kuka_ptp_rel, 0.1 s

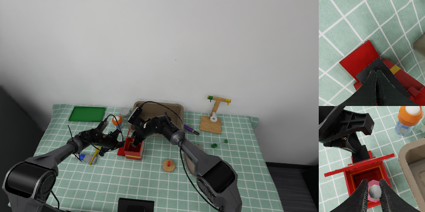R joints 42 112 -96 22 47 -39, 347 84 176, 21 55 -81, 93 -36 0, 15. L joints -11 94 -51 -29 29 -42, 342 184 79, 34 -26 -90, 74 -52 43, 0. Camera -58 -51 872, 65 4 -76, 7 -100 1

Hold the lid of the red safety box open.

R: PTP_REL {A1 0.09, A2 0.75, A3 1.57, A4 0.96, A5 -2.15, A6 -1.26}
R: GRIP(0.0)
